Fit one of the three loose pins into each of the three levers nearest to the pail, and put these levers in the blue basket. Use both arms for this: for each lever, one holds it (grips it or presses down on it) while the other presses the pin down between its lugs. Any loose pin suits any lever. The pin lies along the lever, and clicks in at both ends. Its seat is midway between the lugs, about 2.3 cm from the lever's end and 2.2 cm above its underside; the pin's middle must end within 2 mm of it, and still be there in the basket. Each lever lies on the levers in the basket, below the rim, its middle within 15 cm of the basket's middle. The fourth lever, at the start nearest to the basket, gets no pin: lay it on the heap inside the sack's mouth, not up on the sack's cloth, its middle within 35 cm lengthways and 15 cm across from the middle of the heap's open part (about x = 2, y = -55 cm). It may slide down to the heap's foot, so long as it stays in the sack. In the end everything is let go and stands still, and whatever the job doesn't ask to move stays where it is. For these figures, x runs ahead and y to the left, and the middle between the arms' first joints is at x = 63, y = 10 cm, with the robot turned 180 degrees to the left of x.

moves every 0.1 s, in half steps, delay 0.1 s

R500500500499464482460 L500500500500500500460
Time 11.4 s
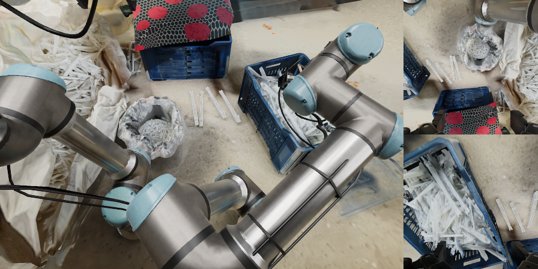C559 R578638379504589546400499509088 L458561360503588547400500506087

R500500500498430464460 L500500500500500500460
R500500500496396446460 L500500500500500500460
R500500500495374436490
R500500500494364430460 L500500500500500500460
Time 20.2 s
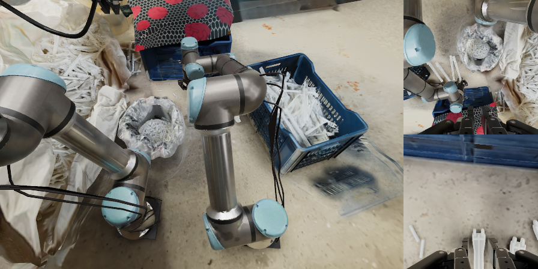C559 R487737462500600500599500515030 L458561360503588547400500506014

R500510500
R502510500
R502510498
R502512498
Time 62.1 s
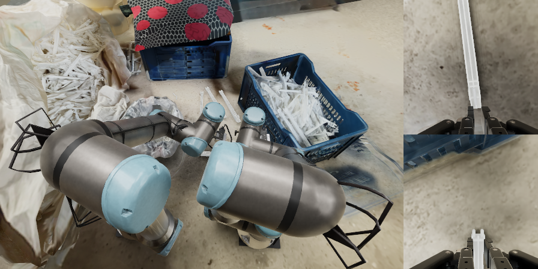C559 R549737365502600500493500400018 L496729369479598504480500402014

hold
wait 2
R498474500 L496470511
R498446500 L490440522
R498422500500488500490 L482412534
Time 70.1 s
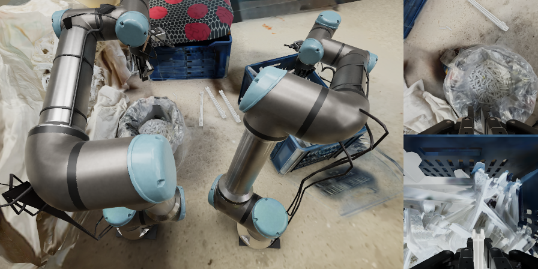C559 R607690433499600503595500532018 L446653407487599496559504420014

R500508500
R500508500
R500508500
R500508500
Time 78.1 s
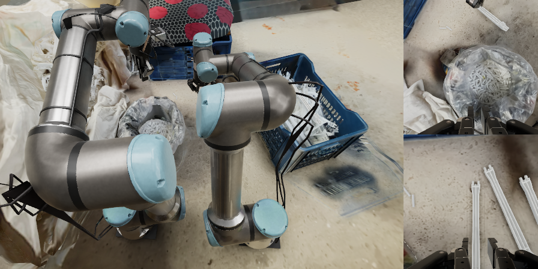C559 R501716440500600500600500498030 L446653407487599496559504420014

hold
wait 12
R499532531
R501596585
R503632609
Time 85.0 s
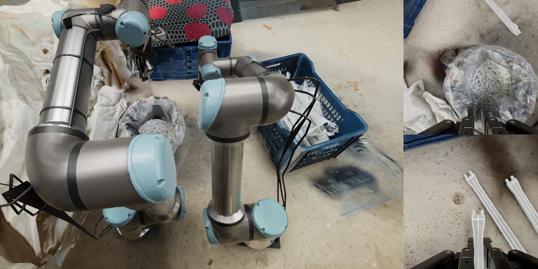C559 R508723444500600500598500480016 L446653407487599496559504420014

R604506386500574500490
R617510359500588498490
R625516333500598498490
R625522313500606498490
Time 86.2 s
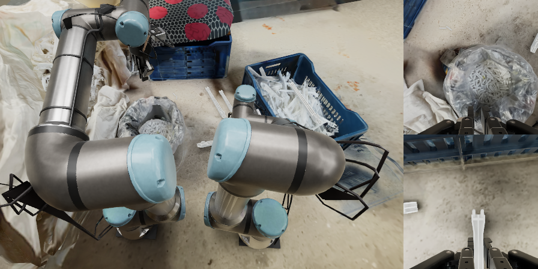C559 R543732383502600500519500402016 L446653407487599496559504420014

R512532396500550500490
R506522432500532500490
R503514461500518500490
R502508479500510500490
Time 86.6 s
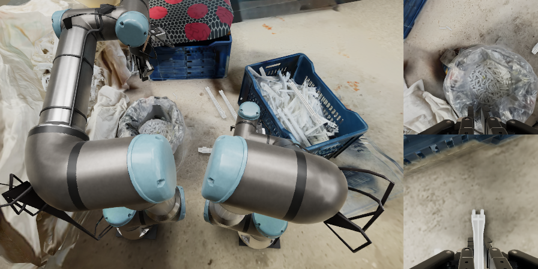C559 R545736370502600500496500400016 L446653407487599496559504420014

R500504490
R501502494
hold
hold
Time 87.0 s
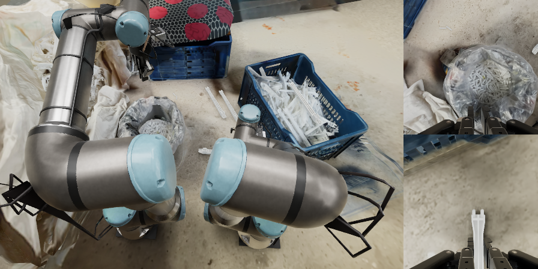C559 R545737368502600500493500400016 L446653407487599496559504420014

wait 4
L501502504500502500500
L500508514500508500500
L501518528500516500500
L504530546498526498500
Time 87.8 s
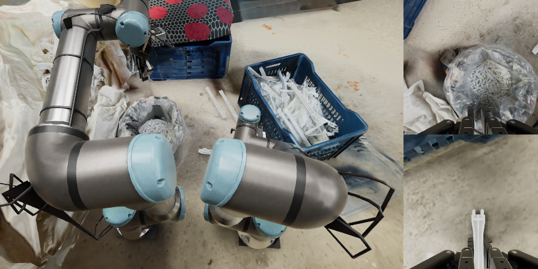C559 R545737367502600500493500400016 L446654407487599496559504419014

L508546566497536496500
L511560581495548495500
L514574599495558495500
L516588611495566493500
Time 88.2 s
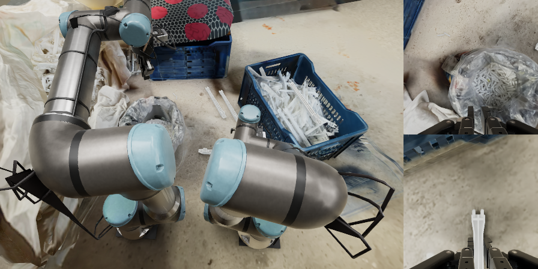C559 R545737367502600500493500400016 L447660415488599496544502410014

L518602621495574493500
L521616626497580492500
L523628630497586492500
L526640632497590492500
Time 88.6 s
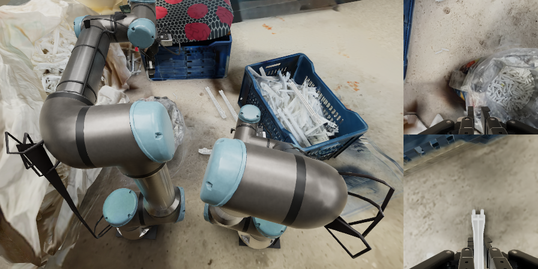C559 R545737368502600500493500400016 L449670428490599497519499402014

L529648629497592492500
L530656625497594492500
L533660618497594492500
L534662610497592492500
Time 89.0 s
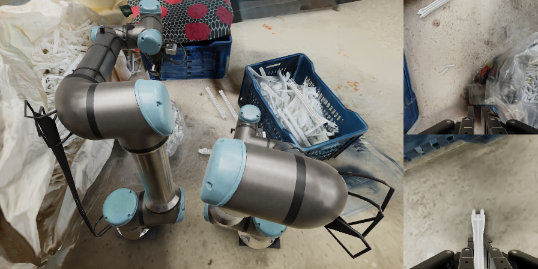C559 R545737368502600500493500400016 L452687443492600499481498402014

L534660600499588494500
L532656590499584494500
L532648578499578494500
L530638568501572496500
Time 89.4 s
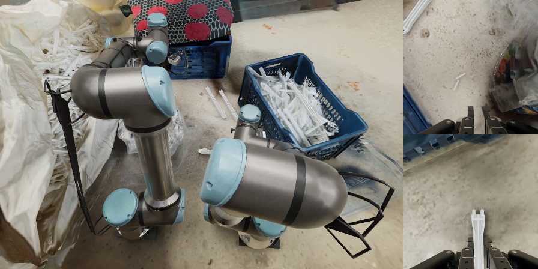C559 R545737368502600500493500400016 L456707456495600501447498415014

L526624556501564496500
L525608546501556496500
L519588535502544498500
L515564526500532498500
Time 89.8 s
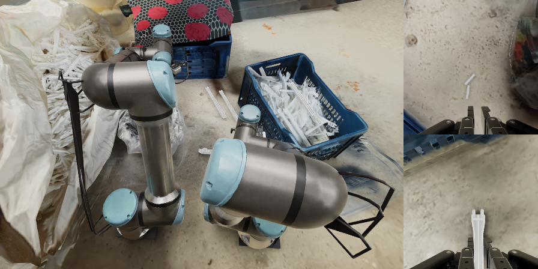C559 R545737368502600500493500400016 L459722463497600502426499433014

L511540516500520500500
L508524509500512500500
L505512505500506500500
L502506502
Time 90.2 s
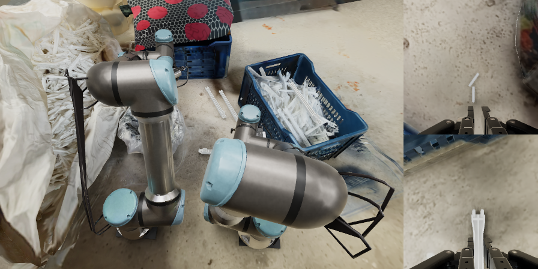C559 R545737368502600500493500400016 L460728465498600502419500441014

hold
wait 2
L503520504
L503554508
L503572508
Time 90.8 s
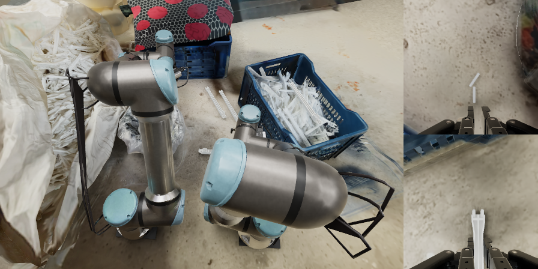C559 R545737368502600500493500400016 L460729466498600502419500442014

L503564506
L502548502
L500528500
L500514500
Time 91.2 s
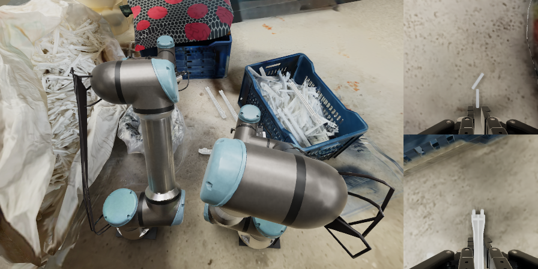C559 R545737368502600500493500400016 L461736467498600502419500442014

L500506498
hold
L500496500
L500494500
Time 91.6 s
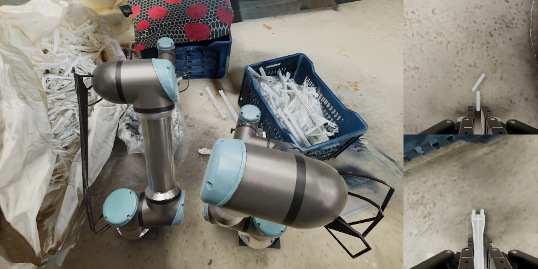C559 R545737368502600500493500400016 L461738467498600502419500442014

L500494500
L500494500
L500494502
L500494502
L498496502
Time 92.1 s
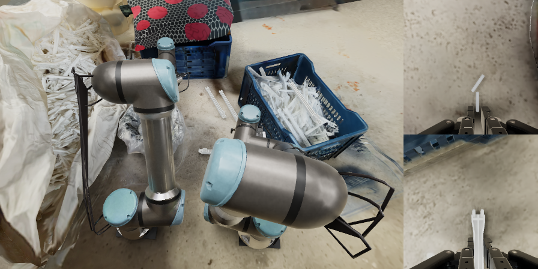C559 R545737368502600500493500400016 L461738466498600502419500442014

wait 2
L500502500
L500504500
L500506500
L500506500
L500506498
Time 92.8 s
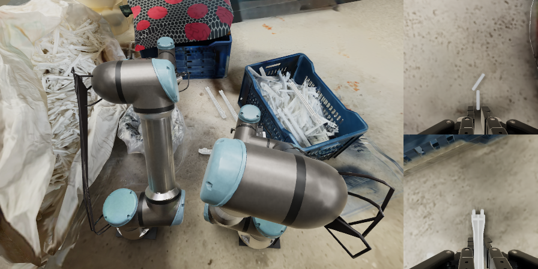C559 R545737368502600500493500400016 L461737467498600503419500442014

L500506498
L499506496
L500506498
L500506498
hold
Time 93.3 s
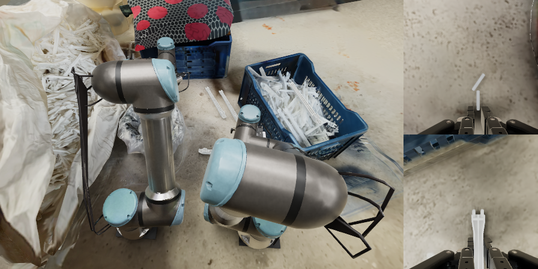C559 R545737368502600500493500400016 L461738467498600502419500442014

hold
hold
L500498500500502500486
L500498500500502500486
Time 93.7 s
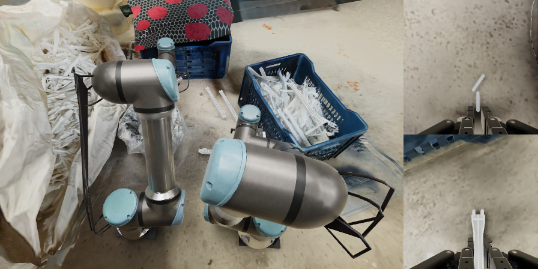C559 R545737368502600500493500400016 L461738466498600502419500442014

L500498500500502500486
hold
hold
hold
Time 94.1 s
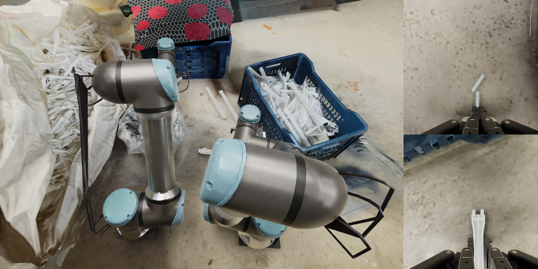C559 R545737368502600500493500400016 L461738466498600502418500442003

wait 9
L500492500
L500484500
L508464499
L515448495
L543422488500484500497
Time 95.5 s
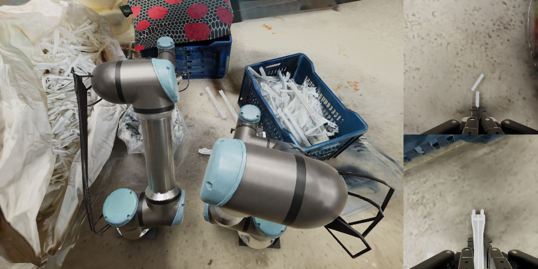C559 R545737368502600500493500400016 L461736466498600502418500442003

L569400479500468500497
L562418481500470500497
L548440485500476500497
L529464491500486500497
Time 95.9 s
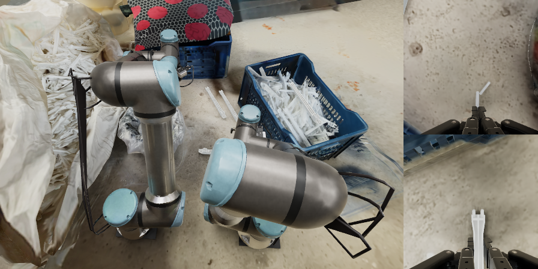C559 R545737368502600500493500400016 L467726465498600502424500435003

L515482495500492500497
L508492497
L506496497
hold
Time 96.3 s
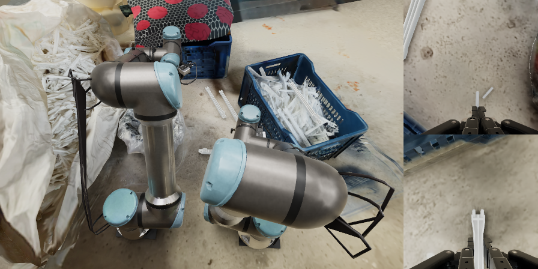C559 R545737368502600500493500400016 L469723464498600502427500432003

hold
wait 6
L503502495
L515500479500494500497
L532498454500486500497
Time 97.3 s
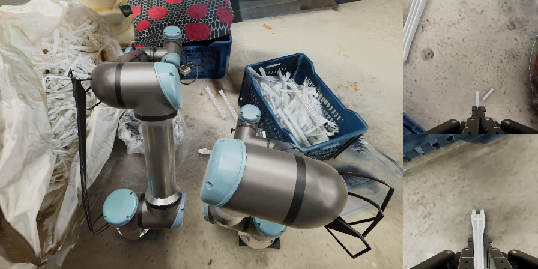C559 R545737368502600500493500400016 L470723463498600502427500432003

L555492423500476500497
L575490387500468500497
L592490354500460500497
L602494323500452500497
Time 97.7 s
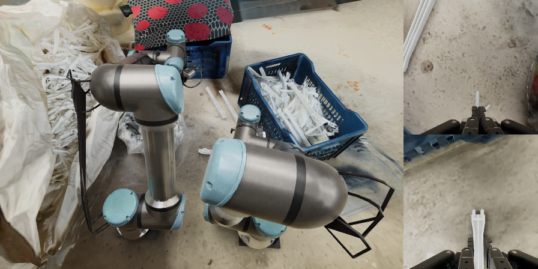C559 R545737368502600500493500400016 L475723455498600501433500426003

L605498294500446500497
L602502273500442500497
L594508256500438500497
L569508309500452500497
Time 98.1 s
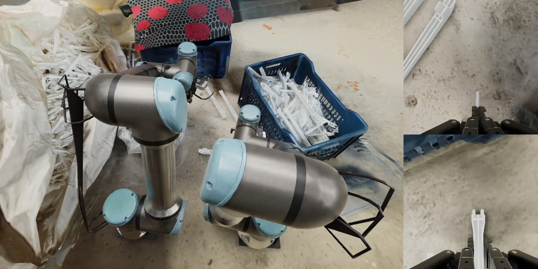C559 R545737368502600500493500400016 L488722432498600501450499413003

L558512303500452500497
L548516300500452500497
L541522285500450500497
L534526281502448500497
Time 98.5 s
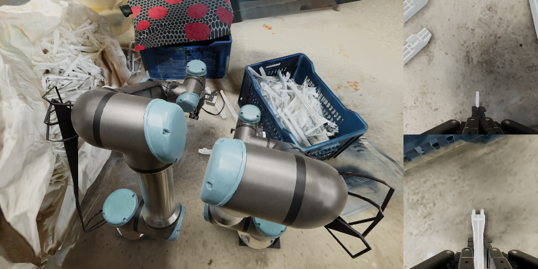C559 R545737368502600500493500400016 L496724407497600500469499405003

L523528291502450500497
L515528312502456500497
L507526346500464500497
L504520386500474500497
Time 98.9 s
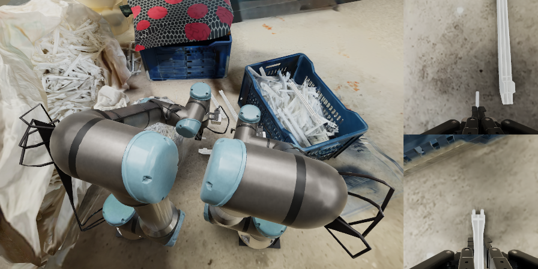C559 R545737368502600500493500400016 L499727382497600500489500401003

L501514427500482500497
L501508459500490500497
L500504480
L500502490
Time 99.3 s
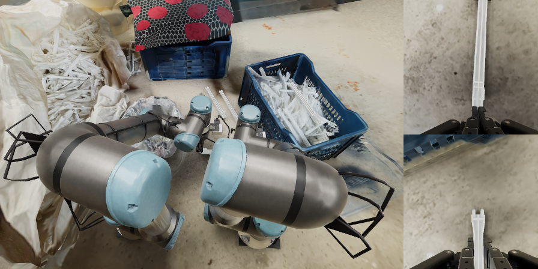C559 R545737368502600500493500400016 L499729371497600500498500400003

L501500496
hold
hold
hold
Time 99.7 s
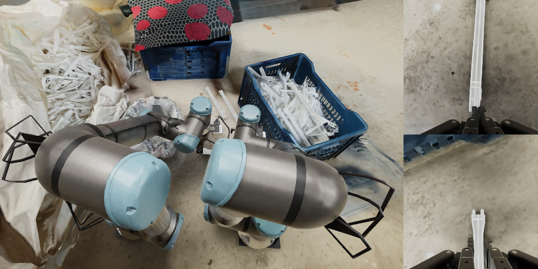C559 R545737368502600500493500400016 L499729370497600500499500400003

hold
L500502502
L500502502
L501504504500504500497
L501506504
L501508504
L501508504500506500497
L501508504
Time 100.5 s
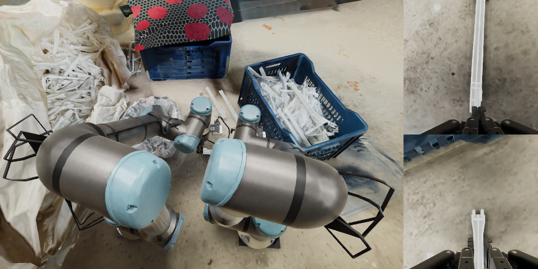C559 R545737368502600500493500400016 L499730371497600500498500400003

L500508502
L500508502
L500510500
L498510500
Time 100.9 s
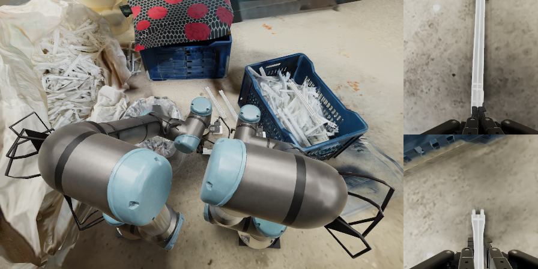C559 R545737368502600500493500400016 L500730371497600500496500400003

L498508498
L498508498
L498508498
L498508498
